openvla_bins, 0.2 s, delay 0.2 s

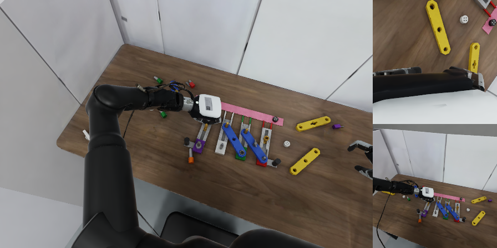R 537 111 694, -26 20 95, -26 -96 13, 46, tips -48 125 171, -44 187 168, -39 122 101, -55 121 97, -76 122 92. L 86 -7 882, 1 45 89, 99 13 -8, 0, tips 25 150 167, 24 163 169, 27 120 107, 46 120 106, 67 124 106. Camera 807, 0 -44 -90

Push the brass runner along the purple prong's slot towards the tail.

128 128 128 128 128 128 120 128 128 128 128 128 128 128 128 128 128 128 128 128 128 128 128 128 128 128 128 128 0 128 128 128 128 128 128 128 128 128 128 128 128 128 128 128
